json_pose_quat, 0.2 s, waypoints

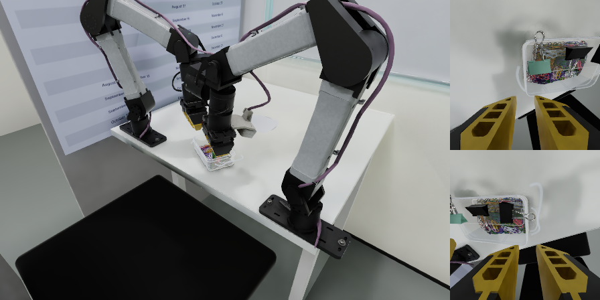R 13 -37 81, 7 18 -98, -44 -88 -19, 24. L 75 106 78, -9 -17 -98, -42 -89 19, 24. Camera -410 -424 471, 63 53 -56, 65 -76 0
{"right": {"position": [0.013, -0.037, 0.081], "rotation": [0.094, -0.970, 0.226, -0.012], "gripper": 0.024}, "left": {"position": [0.075, 0.106, 0.078], "rotation": [0.092, 0.972, -0.216, -0.026], "gripper": 0.024}}

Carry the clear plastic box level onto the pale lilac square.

{"right": {"position": [0.013, -0.035, 0.076], "rotation": [0.095, -0.970, 0.223, -0.023]}, "left": {"position": [0.076, 0.105, 0.076], "rotation": [0.092, 0.971, -0.219, -0.028]}}
